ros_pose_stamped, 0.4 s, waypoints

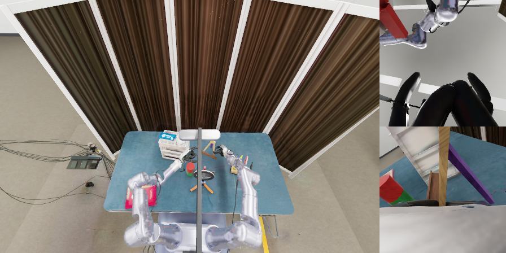R 591 -155 128, 15 92 -36, 86 -30 -41, 7, tips -11 100 105, -30 105 137, -31 74 86, -43 74 67, -58 71 57. L 447 -28 323, -29 -78 55, 96 -24 15, 67, tips 25 85 131, 44 137 145, 34 77 77, 47 83 63, 62 81 51. Camera -63 18 1289, 62 2 -79, 3 -100 0
right_pose: {position: {x: 0.5911, y: -0.1552, z: 0.1283}, orientation: {x: -0.733, y: -0.380, z: -0.337, w: 0.452}}
right_gripper: {position: 0.0074}
right_thumb: {thumb_x: -0.0107, thumb_y: 0.0995, thumb_z: 0.1049}
right_index: {index_x: -0.0301, index_y: 0.1046, index_z: 0.1365}
right_middle: {middle_x: -0.0311, middle_y: 0.0741, middle_z: 0.0860}
right_ring: {ring_x: -0.0426, ring_y: 0.0744, ring_z: 0.0671}
right_little: {little_x: -0.0585, little_y: 0.0713, little_z: 0.0572}
left_pose: {position: {x: 0.4466, y: -0.0283, z: 0.3233}, orientation: {x: 0.410, y: 0.233, z: -0.672, w: 0.570}}
left_gripper: {position: 0.0666}
left_thumb: {thumb_x: 0.0249, thumb_y: 0.0850, thumb_z: 0.1305}
left_index: {index_x: 0.0444, index_y: 0.1373, index_z: 0.1455}
left_middle: {middle_x: 0.0337, middle_y: 0.0769, middle_z: 0.0770}
left_ring: {ring_x: 0.0467, ring_y: 0.0834, ring_z: 0.0627}
left_little: {little_x: 0.0615, little_y: 0.0809, little_z: 0.0513}

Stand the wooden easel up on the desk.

right_pose: {position: {x: 0.5978, y: -0.1509, z: 0.0904}, orientation: {x: -0.743, y: -0.424, z: -0.327, w: 0.402}}
right_gripper: {position: 0.0000}
right_thumb: {thumb_x: -0.0107, thumb_y: 0.0995, thumb_z: 0.1050}
right_index: {index_x: -0.0301, index_y: 0.1044, index_z: 0.1364}
left_pose: {position: {x: 0.4468, y: -0.0283, z: 0.3234}, orientation: {x: 0.410, y: 0.233, z: -0.672, w: 0.571}}
left_gripper: {position: 0.0720}
left_thumb: {thumb_x: 0.0248, thumb_y: 0.0852, thumb_z: 0.1303}
left_index: {index_x: 0.0444, index_y: 0.1368, index_z: 0.1455}
